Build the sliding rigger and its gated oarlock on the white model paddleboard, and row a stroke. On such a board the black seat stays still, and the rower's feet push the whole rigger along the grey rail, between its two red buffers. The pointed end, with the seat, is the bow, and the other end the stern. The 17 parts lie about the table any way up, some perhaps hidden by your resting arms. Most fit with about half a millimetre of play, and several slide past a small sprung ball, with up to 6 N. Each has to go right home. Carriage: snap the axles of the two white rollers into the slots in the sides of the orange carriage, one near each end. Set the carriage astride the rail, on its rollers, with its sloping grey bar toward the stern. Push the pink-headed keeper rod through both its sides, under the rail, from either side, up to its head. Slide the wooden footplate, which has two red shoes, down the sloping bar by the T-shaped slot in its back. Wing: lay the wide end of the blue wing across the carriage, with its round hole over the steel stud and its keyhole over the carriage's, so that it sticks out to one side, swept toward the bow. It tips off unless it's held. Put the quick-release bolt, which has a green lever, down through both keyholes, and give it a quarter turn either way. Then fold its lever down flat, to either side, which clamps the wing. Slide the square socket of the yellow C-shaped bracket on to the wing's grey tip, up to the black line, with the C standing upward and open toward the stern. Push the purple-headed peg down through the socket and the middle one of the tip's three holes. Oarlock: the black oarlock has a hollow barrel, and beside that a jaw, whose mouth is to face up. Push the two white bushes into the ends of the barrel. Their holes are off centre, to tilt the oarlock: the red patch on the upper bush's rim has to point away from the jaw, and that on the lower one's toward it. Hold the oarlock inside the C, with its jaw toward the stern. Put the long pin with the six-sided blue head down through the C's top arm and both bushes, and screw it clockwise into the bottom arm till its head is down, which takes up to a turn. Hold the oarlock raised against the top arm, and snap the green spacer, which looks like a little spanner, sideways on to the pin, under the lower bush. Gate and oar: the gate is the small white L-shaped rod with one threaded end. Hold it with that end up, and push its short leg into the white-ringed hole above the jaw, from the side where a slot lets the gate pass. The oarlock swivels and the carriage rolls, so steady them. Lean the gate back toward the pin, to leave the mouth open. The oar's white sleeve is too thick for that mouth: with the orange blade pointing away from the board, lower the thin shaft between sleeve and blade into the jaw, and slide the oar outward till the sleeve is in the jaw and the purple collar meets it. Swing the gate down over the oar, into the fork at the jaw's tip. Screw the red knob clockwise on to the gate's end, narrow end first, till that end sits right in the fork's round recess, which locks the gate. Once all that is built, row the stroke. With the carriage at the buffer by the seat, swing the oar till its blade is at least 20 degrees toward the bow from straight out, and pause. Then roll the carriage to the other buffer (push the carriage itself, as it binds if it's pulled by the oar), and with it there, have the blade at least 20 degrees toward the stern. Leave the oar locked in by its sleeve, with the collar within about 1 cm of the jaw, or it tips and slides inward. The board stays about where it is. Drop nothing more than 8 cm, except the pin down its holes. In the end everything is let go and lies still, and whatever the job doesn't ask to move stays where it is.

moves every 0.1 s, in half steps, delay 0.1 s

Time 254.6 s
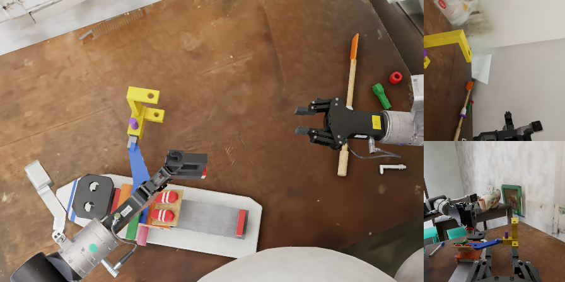C574 R539679312401490504503510599029e638664240 L490682294569513572519402499059e443695173

L551478535520512521490e467500562
L562472539526514526490e461494573
L571474539533518530490e454488583
L577476535535522535490e451478590
L579484529540522541490e448468593
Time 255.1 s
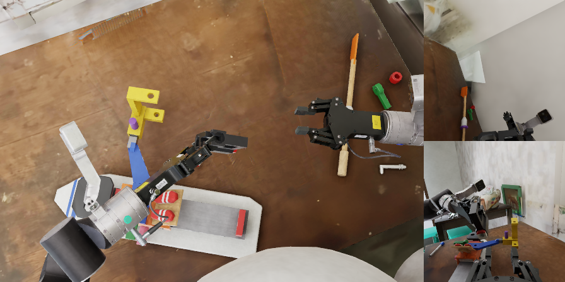C574 R539679312401490504503510599029e638664240 L506676303575514565541414471058e433692190

L580490521544526545490e448456593
L577504511545528550490e449444592
L565518504545530554490e450434588
L553536495544534556490e453426580
L533550494544534558490e457418571
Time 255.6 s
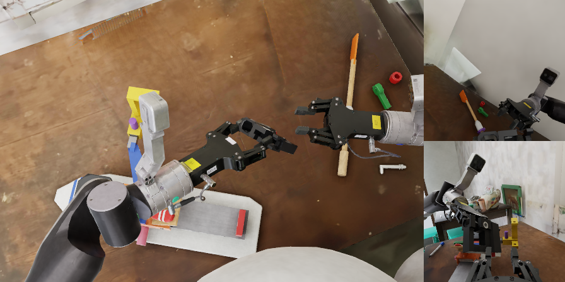C574 R539679312401490504503510599029e638664240 L524678306581524554558454433058e422681211

L511562494539532559490e461416560
L491568494536532557490e467416551
L474570496532532556490e473418541
L458568498527528552490e477422532
L448560501521522545490e480430522
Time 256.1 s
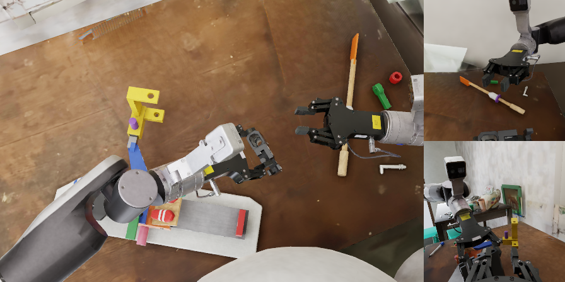C574 R539679312401490504503510599029e638664240 L523697304576551540540513409058e414660225

L447550503515518538490e486444514
L455536504511512528490e492460510
L473520504505506515490e494476504
L487508501502502507490e497490501
L495500502
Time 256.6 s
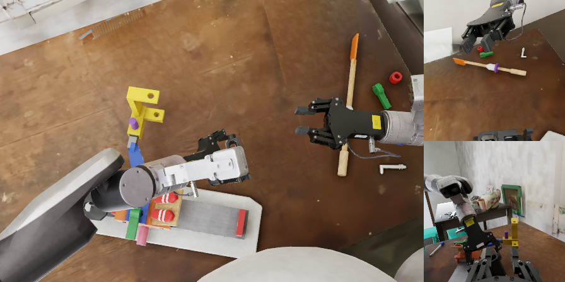C574 R539679312401490504503510599029e638664240 L515705304567563538526528408058e411650228

hold
hold
hold
R488510497508494497531
R477518498515488495531
R467526498521480495519
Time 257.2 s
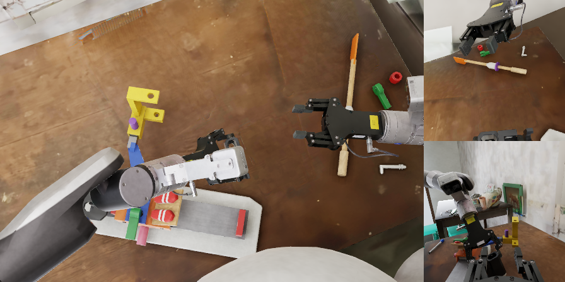C574 R538681312400491501501507600048e638664243 L514705305567564538526528408058e411649229

R460532497524476492500
R460544499524478492500e486500580
R461552500524478494500e480510574
R476538501515486495500
R479534505513490499500
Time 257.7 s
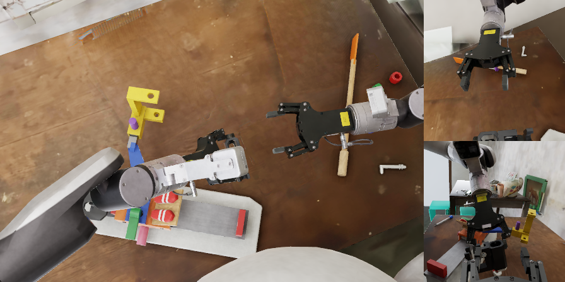C574 R529693311402499482482487597059e633667260 L514705304567564538526528408058e411649229

R477548498514488497500
R476542501512488498500e474522533
R480530503511490500500e480508533
R491516501507494498500
R492514499504496500500
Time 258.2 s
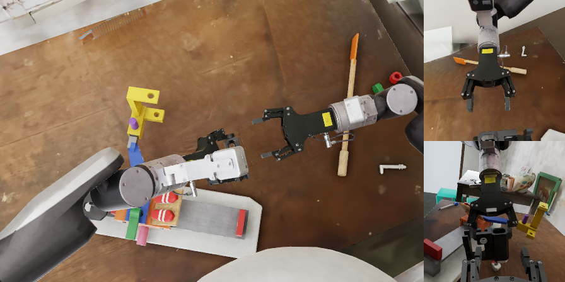C574 R525702311404503474474478594059e628672266 L514705304567564538526528408058e411649229

R492520499505496498500
R490518498504496500500e492498520
R492514499504496500500e495492524
R496514500503496497500
R493510502504496500500
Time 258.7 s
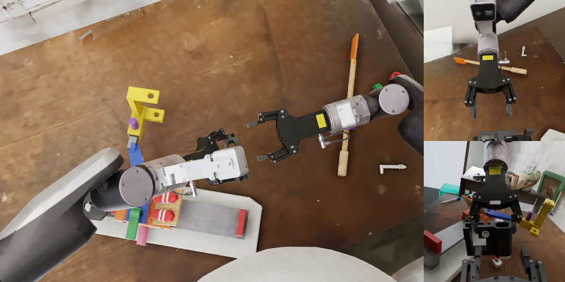C574 R523707310404506471471475592059e627672269 L514705304567564538526528408058e411649229

R492510499
R492510499503496499500e495494517
R494510498e498486521
hold
hold
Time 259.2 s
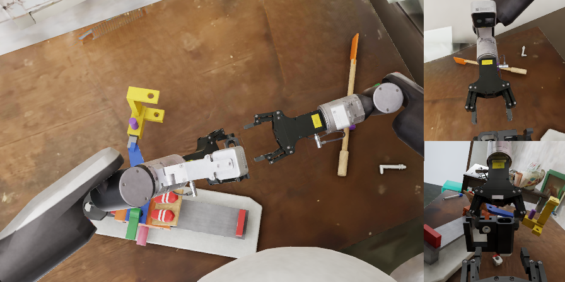C574 R522710310405507469468474591059e625672272 L514705304567564538526528408058e411649229

hold
hold
R491500496
R481500493502500501500
R473500487
R473500487
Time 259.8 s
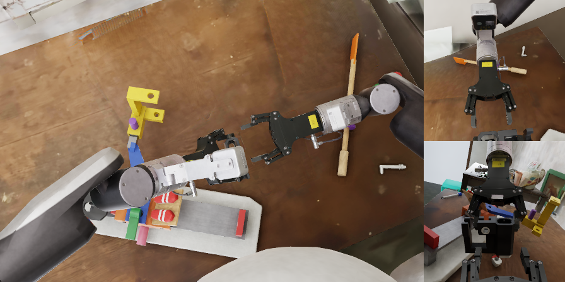C574 R519710310405508469468473591059e625672273 L514705304567564538526528408058e411649229

R478498489
R482498491e499496508
R483500493e498494510
R486498492
R488498493
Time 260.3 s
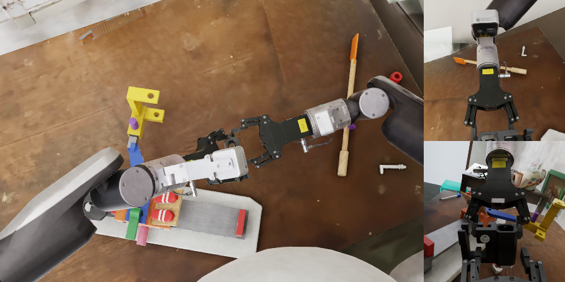C574 R515710308405507469469473591059e624673274 L514705304567564538526528408058e411649229

R488500493
R485500494
R488498493
R491498494501500503460
R495498496501500503460
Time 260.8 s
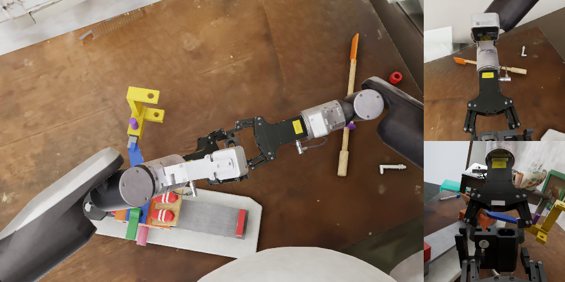C574 R513710308405507469469472591046e623673274 L514705305567564538526528408058e411649229

R497500497500500500460
R499500497500500500460
R499498497500500500460
R499498497500500500460
L503500499501500498514
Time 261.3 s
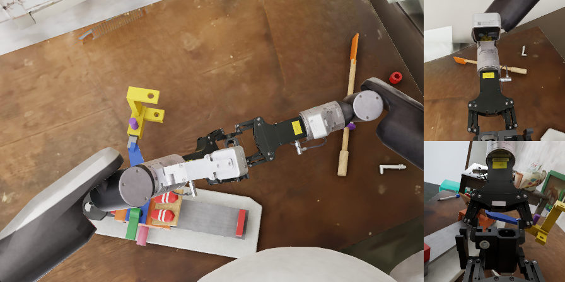C574 R513710307405507470469472591046e623674274 L514705304567564538526528408058e411649228

L501500498501500498507
L501502498500500500505
hold
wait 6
R510500502 L491492496
R519500505 L480482490
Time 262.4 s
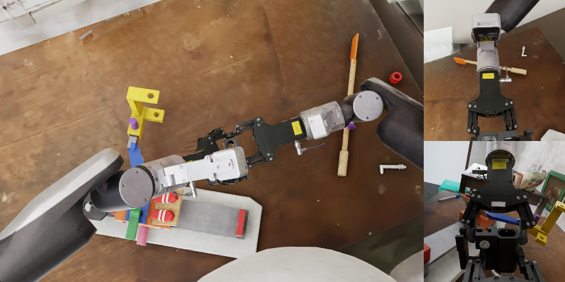C574 R513710307405507469469472591046e623673274 L514705304567563538526528408065e411649228

R530500510 L471472486
R535498514 L467468485
R524500510 L477478493
R525498508 L484484498
R528494507 L485484494
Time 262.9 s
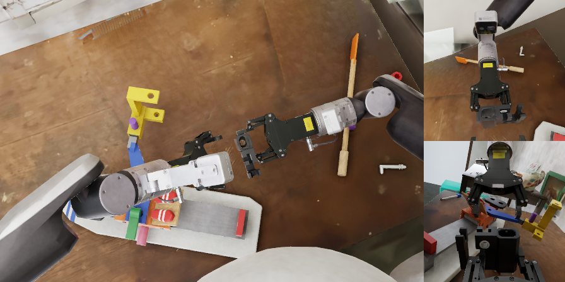C574 R518709309405506469469472591046e625671274 L509700301567564538526528408065e407646223

R527496508 L485484494
R521498506 L489486496
R519498505e506478511 L494490498
R517498505e506478513 L497494501
R516498508 L499496502
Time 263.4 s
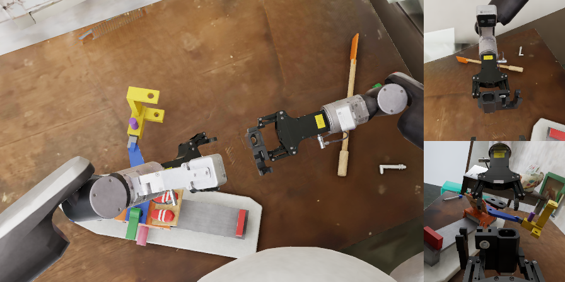C574 R524707310405507469469472591046e628666274 L506698300567564538526528408065e406645221

R514498508 L499496502
R513498505 L499496502
R511498504 L499496502
R507500503 L499496502
R506502502e501490509
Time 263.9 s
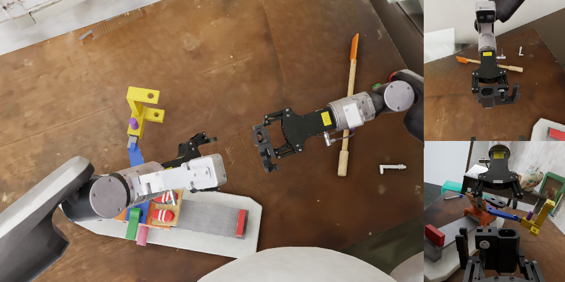C574 R526707311405507469469472591046e629664275 L506698300567564538526528408065e406645221

R504502501e499492508
R503500503
R500500504
hold
hold
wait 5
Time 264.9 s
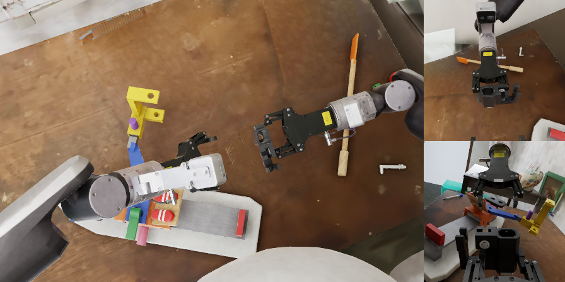C574 R526707311405507469469472591046e629663276 L506698300567563538526528408065e406644220

L495484502494492498471
L491466505489482496471
L490452509484476496482
L488446508482474497500
L487458510483472500500
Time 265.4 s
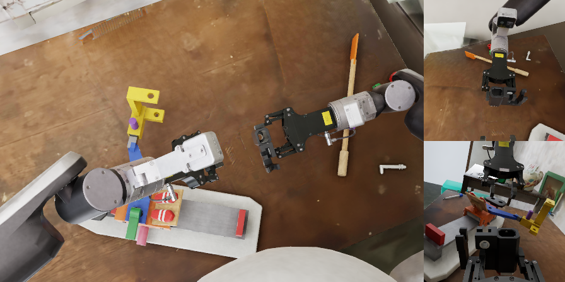C574 R526707311405507470469472591046e629663276 L504689301562567541543515411037e406644221

L490472509482472502500
L493492508480474503500
L493506506479476505500
L491532507477476510500
L490548509478476513500e522492541
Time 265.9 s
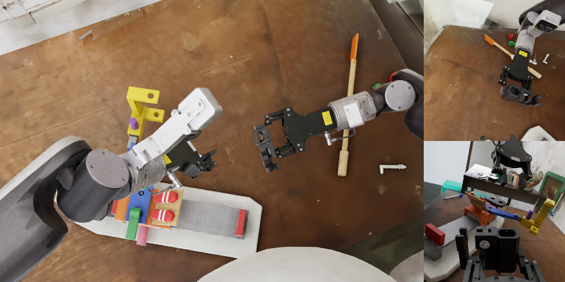C574 R526707311405507470469472591046e629663276 L499688304547577542565502424037e409644226

L493562506478480513500e521480540
L486568509481482516500
L492552503485488511500
L497556501487492510500e519480529
L495568502487490512500e521472534
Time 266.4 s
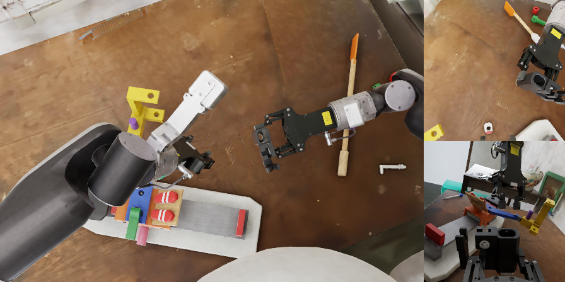C574 R526707311405507470469472591046e629663276 L498703306534588534576496435037e415644235

L488568504488490515500
L492568503489492513500
L496568500489494511500e528492533
L499562497490496509500e527482530
L492546503492496510500
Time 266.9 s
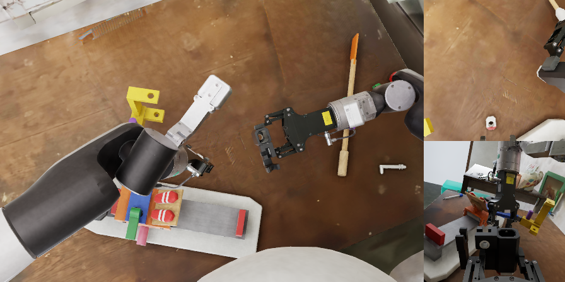C574 R526707311405507470469472591046e629663276 L495720307522594528581498441037e420641242

L497526501496498505500
L498524499496498505500
L499528497496498505500e517484517
L500528496496500505500e517480517
L496518500498500506500
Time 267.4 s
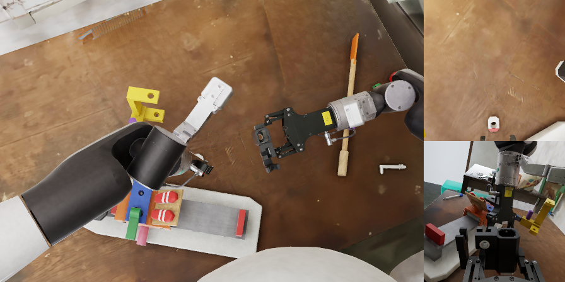C574 R526707311405507470469472591046e629663276 L495726307518595525582499443037e424639246

L500518500
L500518500497498503500
L500520496e515490512
L500518496497500503500e515486512
L496510500
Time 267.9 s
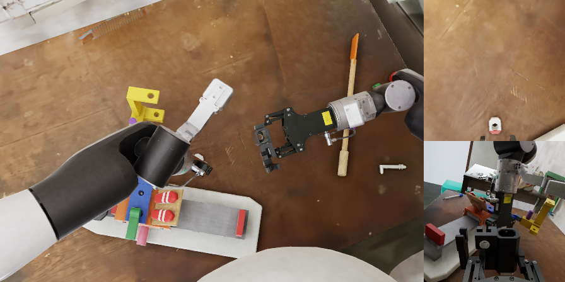C574 R526707311405507470469472591046e629663276 L494731307515596523583500444037e427638248

L500506500
hold
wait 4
L502512501
L503522503
L505528504
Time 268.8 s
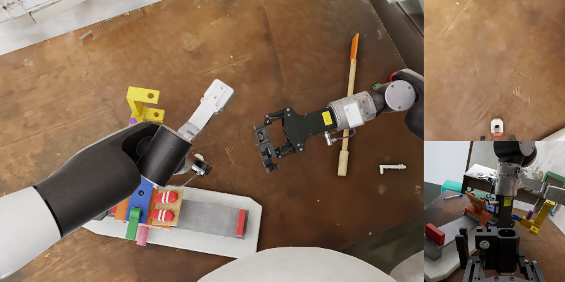C574 R526707311405507470469472591046e629663276 L494732308515596523583500444037e428638249

L505528504
L504520501
L504516501
L503514503
L504516501500498500500
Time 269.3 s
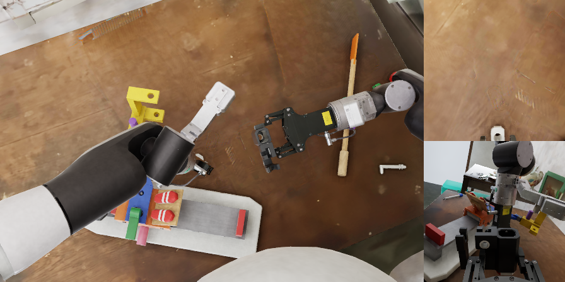C574 R526707311405507470469472591046e629663276 L495738309515596523583500444037e430641250

L502510501
L503510499
L501512503
L502510501
L503506499500500500488
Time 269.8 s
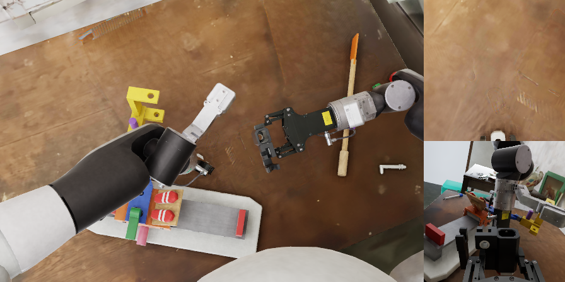C574 R526707311405507470469472591046e629663276 L495741310514596523584501445037e431643251

L503504499500500500488
L500504500500500500468
L500502500500500500474
L501502498500500500480
L501502498500500500480
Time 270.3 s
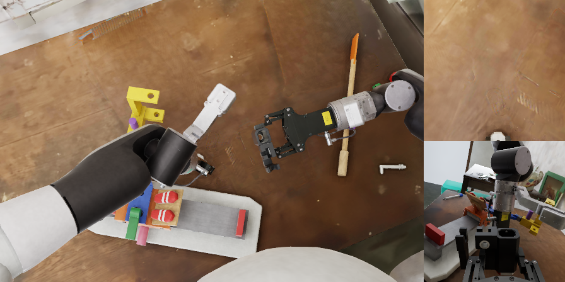C574 R526707311405507470469472591046e629663276 L496741310515596523584501445021e431643251

L501502498500500500480
hold
L499490497
L499478497
L495460502
L492452503
R486508497502496490490 L477444499504498500490
R472518495505494481490 L462438493504496500490
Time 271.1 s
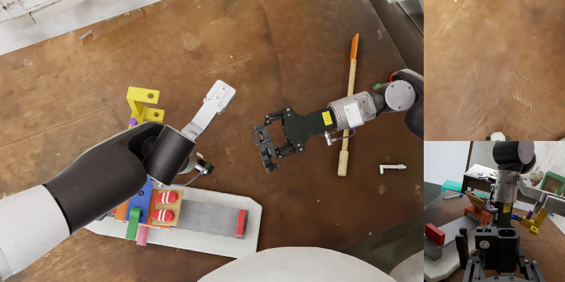C574 R526708311405509469468473591046e628663276 L495734309515596523584500445021e429639249

R461514495508494480490 L452438492504494500490
R458514492508494480490 L448442490506492500490
R464510494507494483490 L454452491506494500490
R465510495507494483490 L458454492506494500490e469458469
R465510495507496483490e489500517 L461456491504494500490e471458469
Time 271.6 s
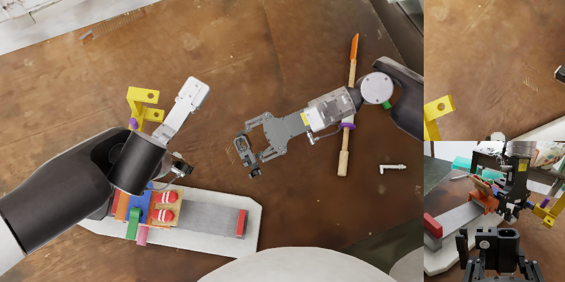C574 R517714309412532465457476587046e626664279 L483721305514595528587502450021e418631241

R468506494506496485490 L462460493504496500490
R476506495505496487490 L470468495504496500490
R484498498502498494490 L484480498
R488500497501498496490 L487482499
R488504497502498494490 L486482499
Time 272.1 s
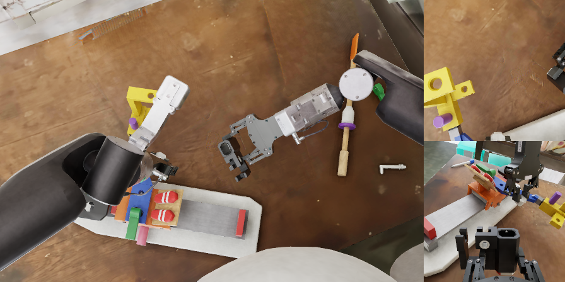C574 R512716309416542464453478585046e624665282 L477715303513594531588503453021e413625235

R487502495502498494490 L486480499502498501490
R489500496501498496490 L488484497
R491502496501498496490 L490484498e495480490
R491502496501498496490 L489486500503498499490e495478490
R489502496501498496490 L489486500
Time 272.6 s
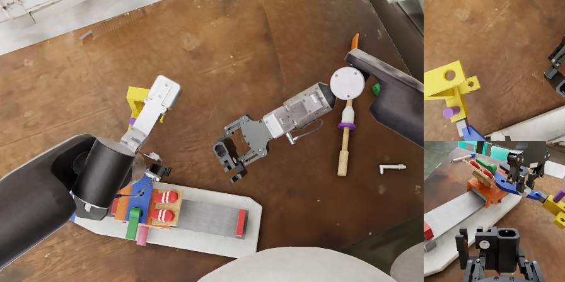C574 R510718308419546464451479584046e622665283 L474712303513594532589504454021e412623233

R491502496501498496490 L488486497
R494498498 L494490500
R497498497 L497494501
L500496500
L500496500
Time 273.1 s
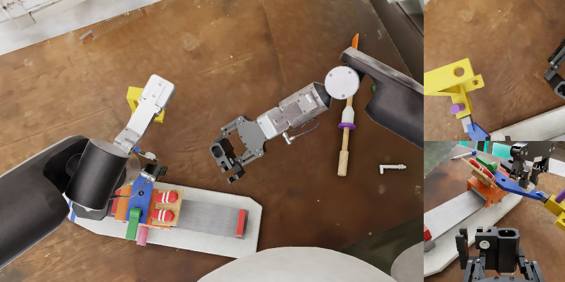C574 R509718308420548464450479584046e621666284 L473710302513594532589504454021e411621231

L500496500
L499496502
L499496502
L499496502
L499496502
L499496502
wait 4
L504498500504510501490
L509498499505520504490
L517498496507528505490
L520496497509534506490
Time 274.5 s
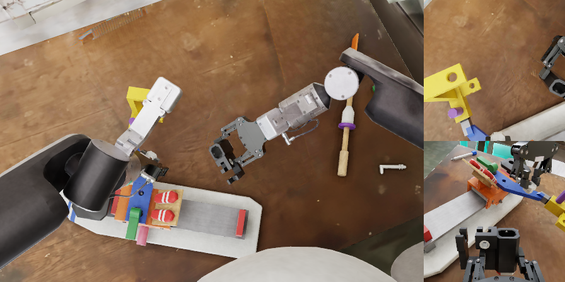C574 R509718308420548464450479584046e621666283 L475709303515593534582508443021e411620231

L520496497509536506490
L518496498510536506490e506474502
L519496497510536506490e509470504
L519494497510536508490
L520496497508536507490
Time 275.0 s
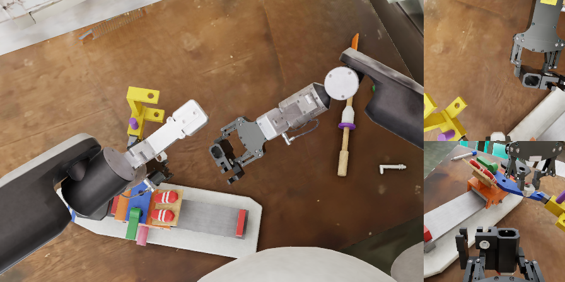C574 R509718308420548464450479584046e621666283 L479708303521591537558518421021e412616231

L522496498508536507490
L520496499510536506490
L520496497510538506490
L519498495510536508490
L520498497510536506490
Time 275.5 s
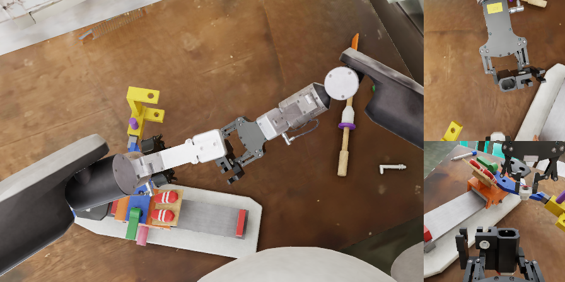C574 R509718308420548464450479584046e621666283 L484707303528589537527529408021e415611232

L520498497509536506490
L518496498508536507490
L520496499510536508490
L518496498510536506490
L518498498509536506490
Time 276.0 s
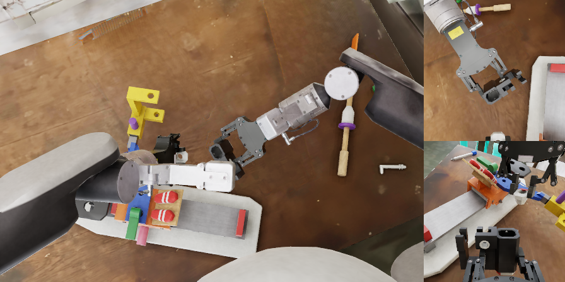C574 R509718308420548464450479584046e621666283 L490705302535587533493538408021e418607234

L517498500510536508490
L520496499510536508490
L520496499509536506490e505502509
L517498500509536506490e503506508
L520498497509536506490
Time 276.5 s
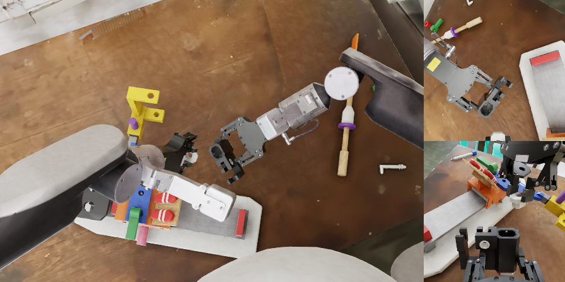C574 R509718308420548464450479584046e621666283 L494704303540587529461545420021e421605236

L521498495509536506490
L520498497510536506490
L518498498510536508490
L520496499508536507490
L519496501509536506490e510506513
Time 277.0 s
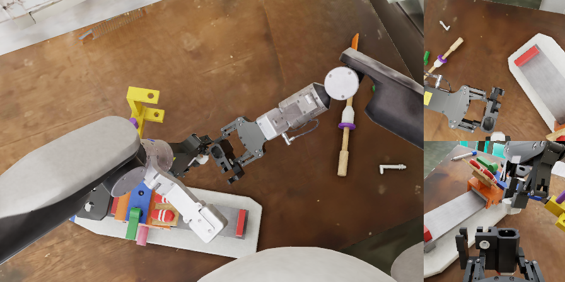C574 R509718308420548464450479584046e621666283 L499703302544587522434548442021e424604239

L520498499510536506490e510508513
L520504499507528505490
L519508501504520501490
L513508501504514501490
L509512499502508501490
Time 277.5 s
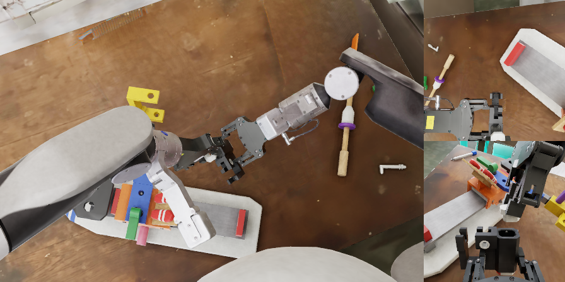C574 R509718308420548464450479584046e621666283 L503703303544588518422548461021e426605242

L509514499
L508516501
L506510500
L503506497
L501504496
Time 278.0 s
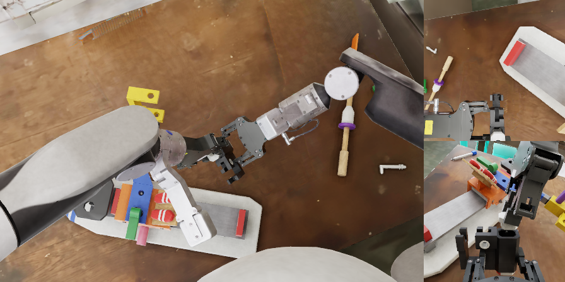C574 R509718308420548464450479584046e621666283 L504705304545588518421548463021e428606244

L501504496
L501504496
L501504496
L501504496
L501504496
L501502496
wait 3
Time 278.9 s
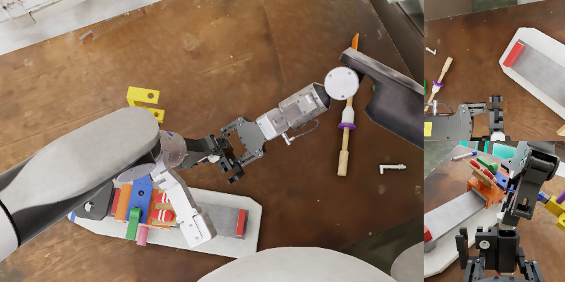C574 R509718308420548464450479584046e621666283 L504705303545588517421548463021e428606244

hold
L501502503
L503504503500502500490
L503504503
L503504503497502501490
L502504505
L502506505
L503506503
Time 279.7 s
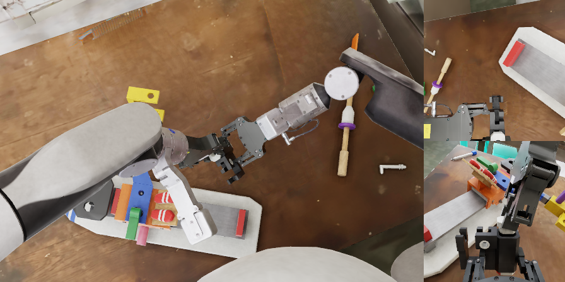C574 R509718308420548464450479584046e621666283 L505706304545588516420547463021e429607245

L501506503
L501506503
L503506503
L502506505
L503508503
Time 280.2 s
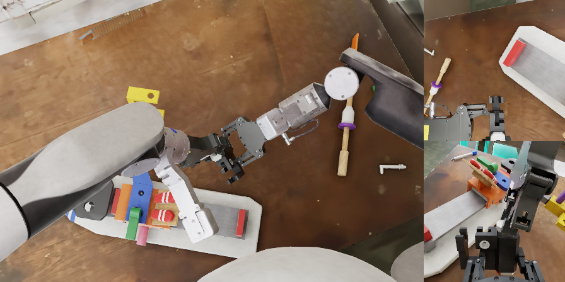C574 R509718308420548464450479584046e621666283 L505708305545588516420547463021e429608246

L503508503
L503506503
L501506503
L501506503
L501506503
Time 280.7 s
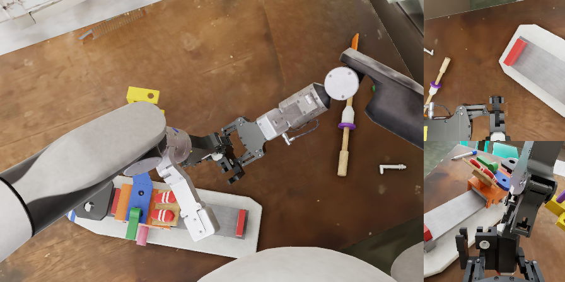C574 R509718308420548464450479584046e621666283 L506709305545588516420547463021e430609247

L501506503
L501504503
Le496510500
R498496499 Le494510500
R498496499
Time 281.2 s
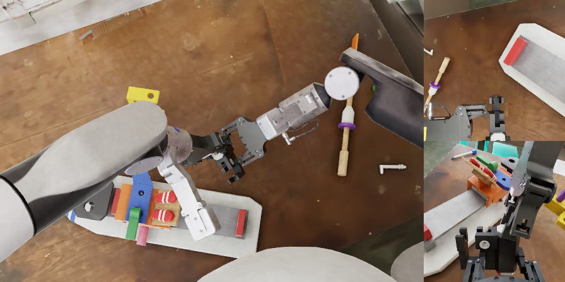C574 R509718308420548464450479584046e621666283 L506709306545588516420547464021e430610247

R498496499
R498496499
R498496499
R498496499
R498496499
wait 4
L500504500500500500514
L500504500500500500509
L500502500500500500506
R505510504
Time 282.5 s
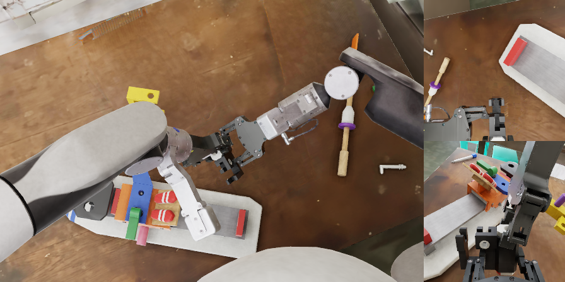C574 R508716307419546463449478584046e621666284 L506710306545588516420547464030e430610247

R505512504
R506508502
R506508502 L494488500
R506508502 L488476497
R506508502 L479464494
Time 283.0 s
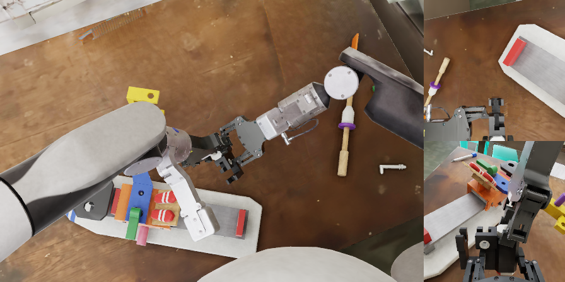C574 R508717308420547463449478583046e621666284 L505708305545588515420547464030e428609245

R506508502 L474460490500498500500
R506508502 L460470476496492499505
R504508501 L448480462492490499506
R502506501 L456488470494492500500
L459492469494490500500
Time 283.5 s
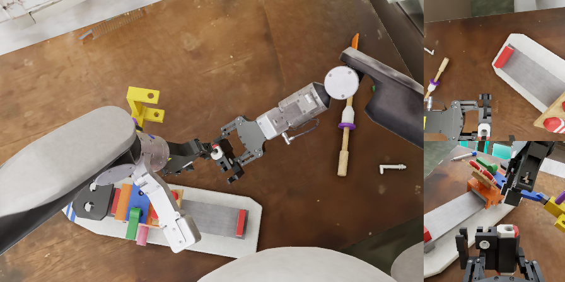C574 R509718308420547464450479584046e621666284 L497702299545588514422546458034e422605238

L450496459489488500500
L442496456489486500500
L465496473494492500500e471508465
L465496473494492500500e469514464
L455498461490488498500
